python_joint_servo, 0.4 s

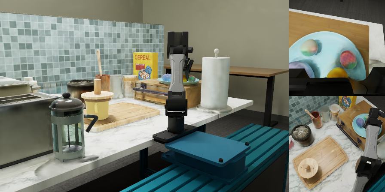R joints -53 135 133 -52 16 19, 314 -468 151, 12 -63 -77, -98 -21 1, 54. Camera -583 774 347, 68 -70 -19, -72 -70 0
arm.servo_j([-0.919, 2.350, 2.328, -0.907, 0.288, 0.337])
arm.gripper.move(0.054)

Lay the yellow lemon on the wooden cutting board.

arm.servo_j([-0.913, 2.417, 2.564, -1.082, 0.294, 0.340])
arm.gripper.move(0.049)
